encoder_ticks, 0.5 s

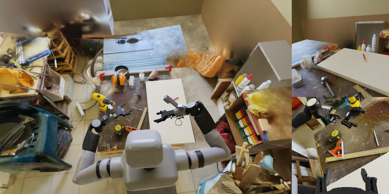R joints 12 53 -5 -122 53 68 49, 323 -86 171, 8 83 -54, 82 -36 -44, 70. L joints 3 43 10 -107 -33 11 -39, 453 123 103, 56 -80 -21, -82 -57 -3, 70. Camera -110 5 1260, 48 -2 -87, -9 -100 -3
2181,2649,1988,662,2653,2822,2610,70,2084,2538,2161,836,1671,2171,1603,70

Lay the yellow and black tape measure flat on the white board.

2409,2498,1602,631,3045,2825,1944,70,2227,2593,1949,956,1596,1997,1451,70
